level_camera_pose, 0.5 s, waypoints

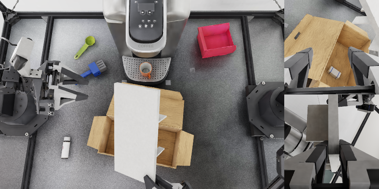R 6 574 -53, -65 -1 76, -49 -75 -44, 13. L -165 546 170, 94 33 0, 16 -44 -88, 46. Camera 815, -2 96 27, 100 2 0
R502643237435499576451425456013 L459637293594533500516456412046

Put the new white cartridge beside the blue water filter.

R501641236435498576426521436001 L461640294582557501539445426046
